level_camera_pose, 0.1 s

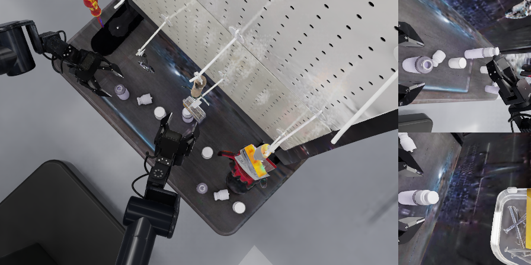R -30 1285 176, 31 50 81, 94 0 -35, 65. L -227 1314 286, 68 61 -40, -51 1 -86, 56. Camera 1401, 1 99 11, 100 -1 0
R492821294531550581594500465065 L443829322568561460449501414056

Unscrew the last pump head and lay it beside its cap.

R494823296531550581594500465066 L440825323568561460449501414056
